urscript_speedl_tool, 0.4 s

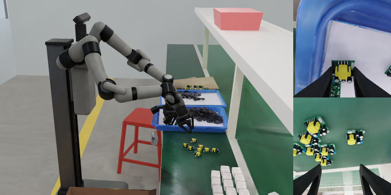R 223 741 1563, 45 88 -14, 29 1 96, 56. L 131 799 1759, 0 100 -1, -18 1 98, 29. Camera 827, 0 34 94, 100 0 0

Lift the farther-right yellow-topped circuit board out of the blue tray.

speedl(in_tool([0.000, 0.000, 0.000, 0.00, 0.00, 0.00]), a=5) # right
rq_move(96) # right
speedl(in_tool([0.000, -0.002, -0.028, 0.08, 0.02, -0.05]), a=5) # left
rq_move(203) # left
